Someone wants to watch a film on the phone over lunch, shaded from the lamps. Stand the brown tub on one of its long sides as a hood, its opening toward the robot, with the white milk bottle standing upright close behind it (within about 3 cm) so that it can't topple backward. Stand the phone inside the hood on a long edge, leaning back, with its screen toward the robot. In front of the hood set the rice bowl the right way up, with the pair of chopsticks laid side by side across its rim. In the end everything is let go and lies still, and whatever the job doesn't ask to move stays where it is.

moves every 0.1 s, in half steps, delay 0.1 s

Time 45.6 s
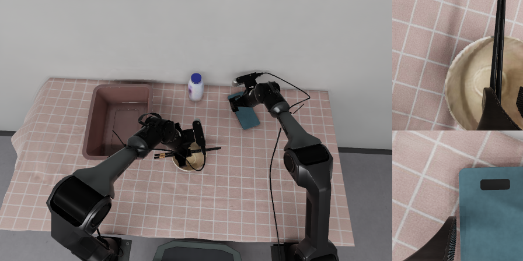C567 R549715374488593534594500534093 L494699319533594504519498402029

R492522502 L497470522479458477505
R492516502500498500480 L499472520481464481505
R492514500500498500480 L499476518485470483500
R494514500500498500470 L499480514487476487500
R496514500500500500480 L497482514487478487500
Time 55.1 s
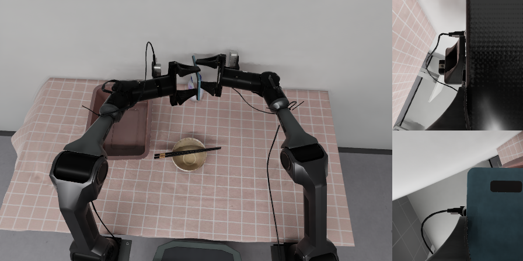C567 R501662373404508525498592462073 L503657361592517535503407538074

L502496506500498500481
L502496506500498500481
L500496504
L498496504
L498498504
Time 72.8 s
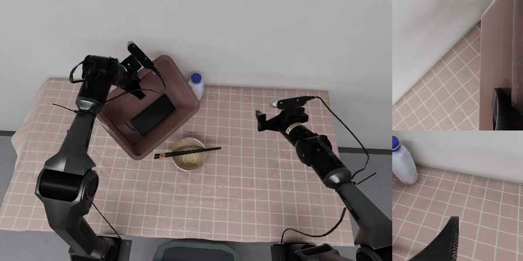C567 R561670343485562577598500520089 L455660364510587548562532429009

L581448514523536519491
L559460513519526515491
L559464513521528515491
L565462511523530515491
L551470512521526511491
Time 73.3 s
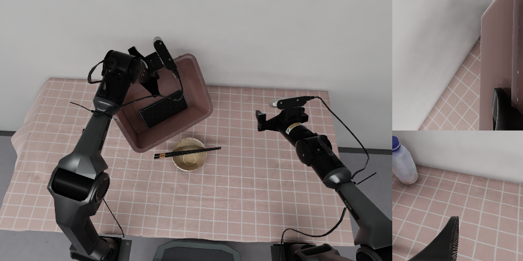C567 R561670343485562577598500520089 L469652364513583554543544421009

L557466511525528511491
L563464513529532511491
L575462510535538510491
L580464508538540508491
L576472504538540506491
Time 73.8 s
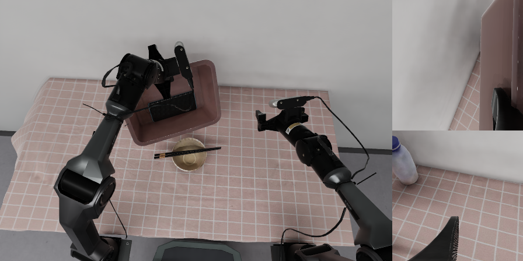C567 R561670343485562577598500520089 L481650364520579558525553419009

L572476503538540504491
L572486503540542502491
L572494505540542500491
L567514513536536500491
L561530519532530498491
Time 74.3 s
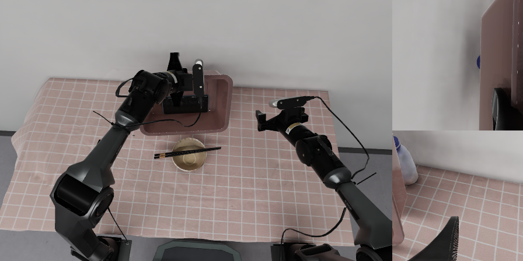C567 R561670343485562577598500520089 L495654362536569562500567425009

L543518520528520497491
L529528525522512497491
L519536527518506497491
L515538529516504497491
L511524525516502499491
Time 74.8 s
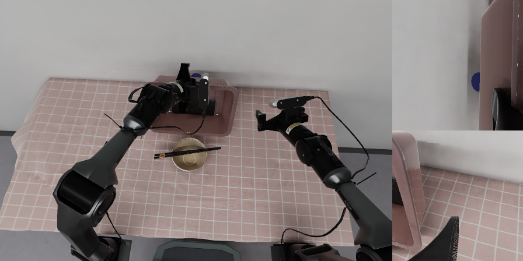C567 R561670343485562577598500520089 L500666363542566562494570429009

L509514526516502499491
L507506528516500497491
L507502528518502497491
L505500526516500497491
L503496526516500497491
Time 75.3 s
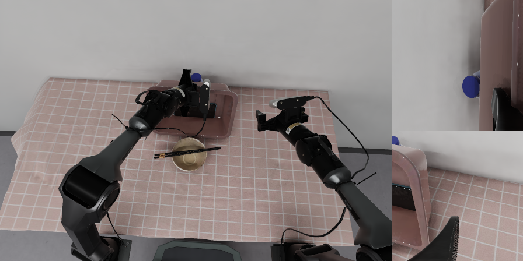C567 R561670343485562577598500520089 L501673365542566562494571429009

L503494526514500499491
L503496526514500499491
L503498526514500499491
L503500526514500499491
L503504526514502499491
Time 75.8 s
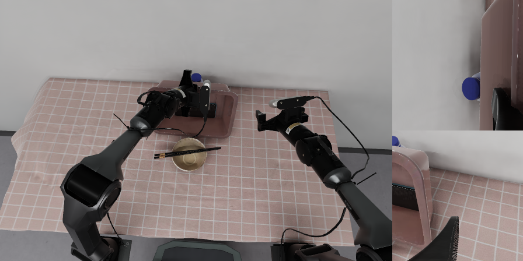C567 R561670343485562577598500520089 L501673365543565563495572430009

L503504524512502499491
L501504522510500502491
L501506520510500502491
L499504520510500502491
L499504520510500502491
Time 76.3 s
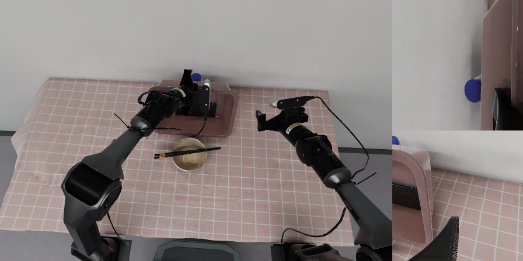C567 R561670343485562577598500520089 L502673366544563564495573431009

L499504520510500502491
L499504516508500502491
L498506510506500504491
L498506504
L498506502
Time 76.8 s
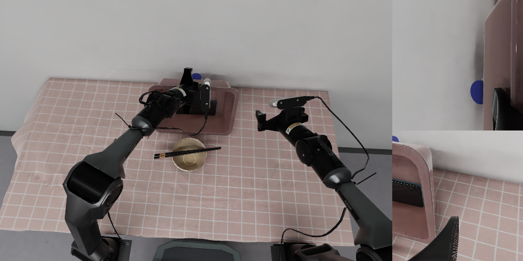C567 R561670343485562577598500520089 L502673368544560567497575434009

L498506498
L500506498
L500506498
L500506496
L500506496
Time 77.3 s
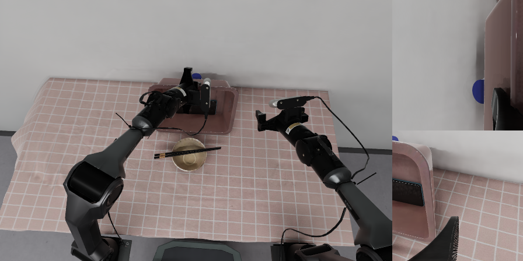C567 R561670343485562577598500520089 L502673369543560567497576435009

L500506496
L500504498
L500504498
L500504498
L500504498
L500504498
L500504498
L500504498
L498504498
L498504498
L500504498498502500533
L500504498498502500533
L500502498498500498525
L500496500496494492506
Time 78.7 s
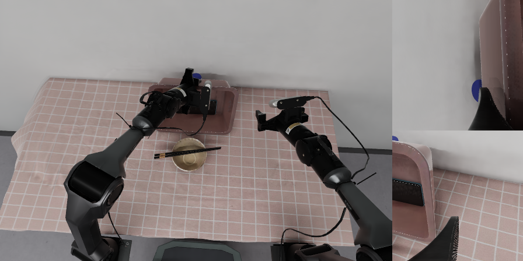C567 R561670343485562577598500520089 L502674369543561567490577437038

L500494500496494490500
L500494500496494492500
L500496500498496494500
L496488490
L489480482
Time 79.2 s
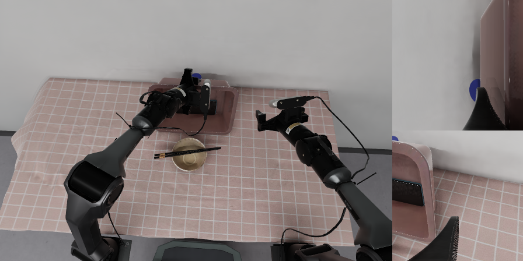C567 R561670343485562577598500520089 L502674369543561566495575434041

L478464463
L468452449
L458434450504498500500
L450424456508496498500
L429424479510490498500
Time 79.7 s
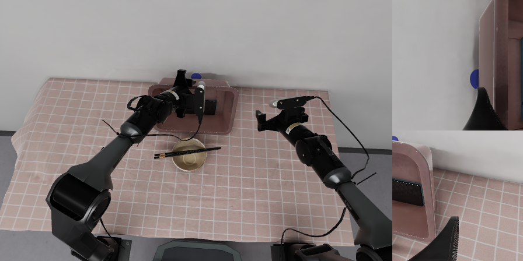C567 R561670343485562577598500520089 L496663361543559568497576436041

L408428498510484498500
L400454511506482500500
L402476513502482502500
L408492512498482502500
L440500505498488502500
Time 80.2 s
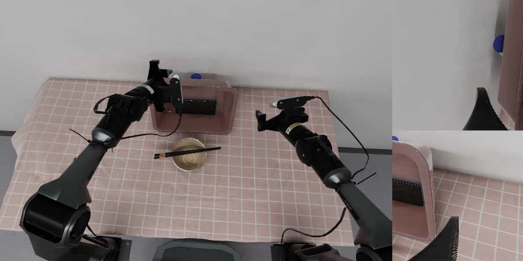C567 R561670343485562577598500520089 L478653362536555575506579439041

L440504505498488502500
L432508505496486502500
L418512508496484504500
L438508505496488502500
L442508501496488502500
